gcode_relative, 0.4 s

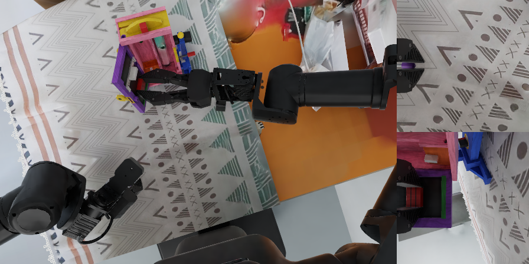R 419 37 142, 37 91 -16, -88 40 26, 32. L 185 160 50, 5 -8 -100, -87 -49 0, 9. Camera 271 -55 808, -1 -1 -100, -31 -95 1

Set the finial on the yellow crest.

T1 G91 G1 X1.0 Y-2.0 Z1.1 A2.0 B0.4 C-0.7 S0.1
T2 G91 G1 X2.0 Y1.2 Z1.6 A-0.1 B-0.3 C0.1 S0.0
